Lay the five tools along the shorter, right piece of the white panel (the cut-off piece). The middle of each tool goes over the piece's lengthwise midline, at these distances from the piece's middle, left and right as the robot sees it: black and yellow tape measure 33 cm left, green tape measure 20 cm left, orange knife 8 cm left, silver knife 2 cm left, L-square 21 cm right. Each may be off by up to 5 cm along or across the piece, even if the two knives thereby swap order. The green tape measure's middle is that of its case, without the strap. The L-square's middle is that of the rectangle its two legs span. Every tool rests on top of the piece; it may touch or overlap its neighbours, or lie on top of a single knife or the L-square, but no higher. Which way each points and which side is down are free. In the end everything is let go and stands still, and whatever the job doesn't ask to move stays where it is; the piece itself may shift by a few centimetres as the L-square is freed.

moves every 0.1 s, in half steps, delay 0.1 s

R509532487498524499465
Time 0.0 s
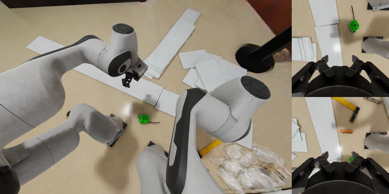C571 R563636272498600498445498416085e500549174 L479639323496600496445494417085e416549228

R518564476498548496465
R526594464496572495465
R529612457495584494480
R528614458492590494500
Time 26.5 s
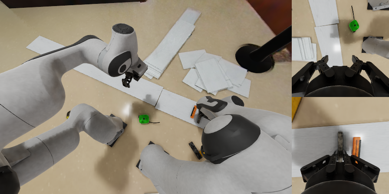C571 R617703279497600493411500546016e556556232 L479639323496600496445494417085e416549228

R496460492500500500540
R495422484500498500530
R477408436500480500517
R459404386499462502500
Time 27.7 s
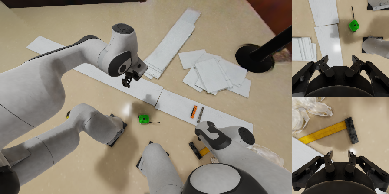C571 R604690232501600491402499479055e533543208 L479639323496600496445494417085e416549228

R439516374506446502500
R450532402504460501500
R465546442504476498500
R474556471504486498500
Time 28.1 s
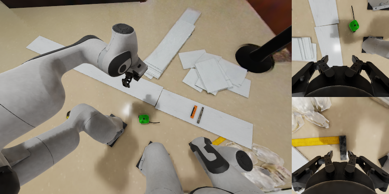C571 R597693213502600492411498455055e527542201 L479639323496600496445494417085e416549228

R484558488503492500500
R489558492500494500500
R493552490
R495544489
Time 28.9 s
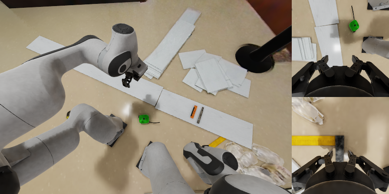C571 R594703211504600493413500450055e541544204 L479639323496600496445494417085e416549228

R503510492
R501508491
R500506493
R500506493
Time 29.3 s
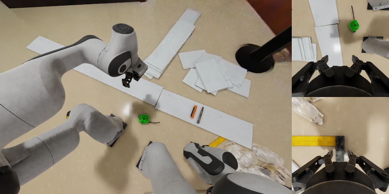C571 R595704211504600493413500450055e542545204 L479639323496600496445494417085e416549228

R500506493
R501506496
R500504497
hold
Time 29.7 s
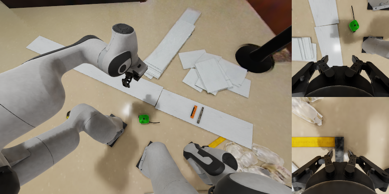C571 R595705210504600493413500450055e543545204 L479639323496600496445494417085e416549228

hold
hold
hold
R502498501501500498460
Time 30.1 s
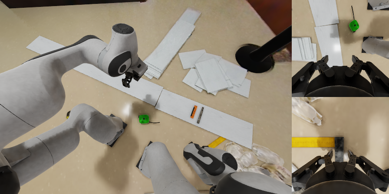C571 R595705210504600493413500450055e544545204 L479639323496600496445494417085e416549228

R502498501501500498460
R500498500500500500460
R498498499500500500460
R496500499500500500470
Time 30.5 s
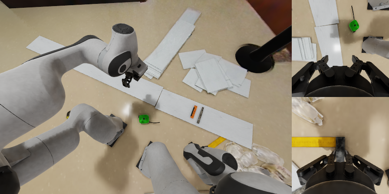C571 R595705210504600494413501450030e544545204 L479639323496600496445494417085e416549228

R496500499500500500470
R496484499498500506470
R497468498495500511490
R492452497491500516490
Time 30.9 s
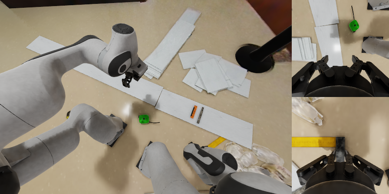C571 R595705210504600493413500450030e543545204 L479639323496600496445494417085e416549228

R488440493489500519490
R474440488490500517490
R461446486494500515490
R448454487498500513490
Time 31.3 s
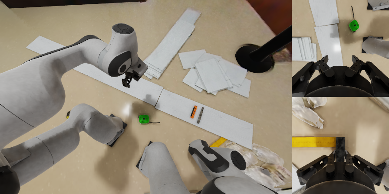C571 R595699208497599487414491451029e535543203 L479639323496600496445494417085e416549228

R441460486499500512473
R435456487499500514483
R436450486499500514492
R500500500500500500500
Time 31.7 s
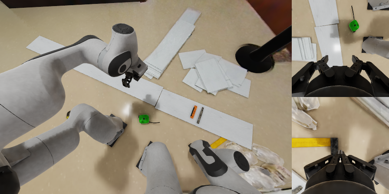C571 R589695204490598482414483452001e527542201 L479639323496600496445494417085e416549228

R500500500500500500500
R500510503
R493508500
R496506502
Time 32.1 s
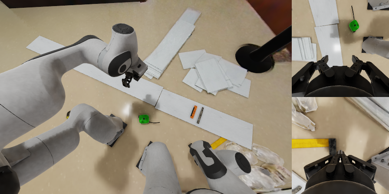C571 R588694203490598482414482452001e524541200 L479639323496600496445494417085e416549228

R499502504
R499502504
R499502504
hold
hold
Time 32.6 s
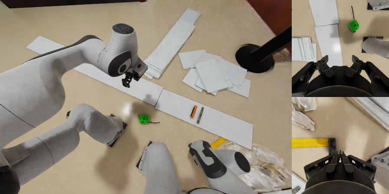C571 R588694204489598482414482452001e524542200 L479639323496600496445494417085e416549228

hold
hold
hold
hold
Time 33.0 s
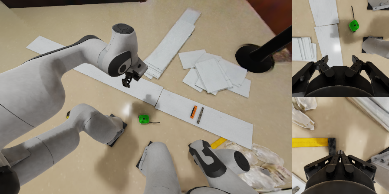C571 R588694204489598482414481452001e525542200 L479639323496600496445494417085e416549228

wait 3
R510504507505500496540
R521508513509500491540
R528516516514500488540
R530522517517500487540
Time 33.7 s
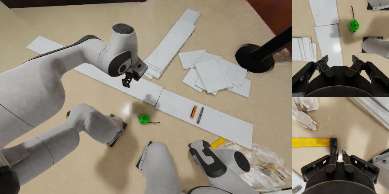C571 R590694205492598483414484451021e526542201 L479639323496600496445494417085e416549228

R525530513518498486528
R520536510518498486515
R509540504514498488500
R500544500510498493500
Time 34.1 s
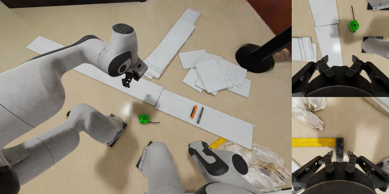C571 R595698207499600490413495450055e532542202 L479639323496600496445494417085e416549228

R494540498506498495500
R494536495504496495500
R495528494
R498520496
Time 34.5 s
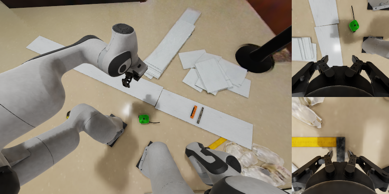C571 R594704208502600493414498450055e541544203 L479639323496600496445494417085e416549228

R502510497
R504504498
R507500498
R504498498
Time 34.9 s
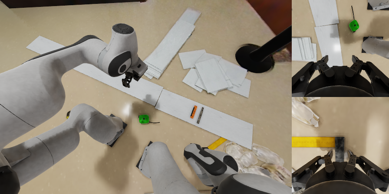C571 R594706207502600493414498450055e544545203 L479639323496600496445494417085e416549228

R504498498
R504498498
hold
hold
